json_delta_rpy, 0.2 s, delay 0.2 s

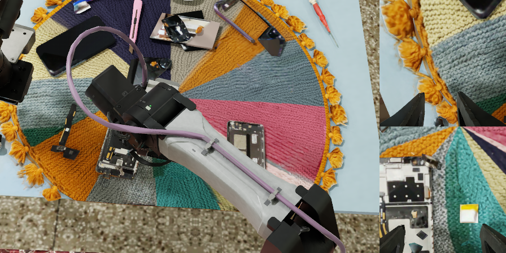R 331 -64 37, 31 -11 -94, -27 -96 2, 68. L 411 179 63, 18 -5 -98, -28 -96 -1, 29. Camera -1 -1 861, 39 -15 -91, -6 -99 14

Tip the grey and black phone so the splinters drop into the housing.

{"right": {"position": {"x": -2.7, "y": 7.4, "z": -2.4}, "rotation": {"roll": -0.4, "pitch": -1.2, "yaw": 0.3}, "grip": 1.00}}
